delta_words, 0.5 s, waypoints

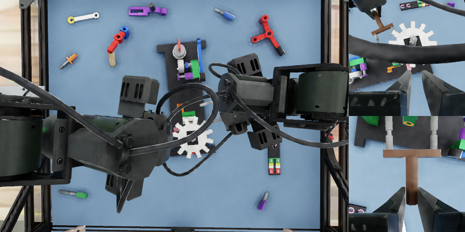R 136 525 18, -18 98 -3, -31 -3 95, 13. L -42 412 -46, 50 86 -9, -17 -1 -99, 13. Camera 697, -3 100 -2, 100 3 0

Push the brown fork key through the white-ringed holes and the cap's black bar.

R right 4 up 37 near 63 tipnear 3 cw 12 tipleft 3 close 13 L right 0 tipaway 0 close 1
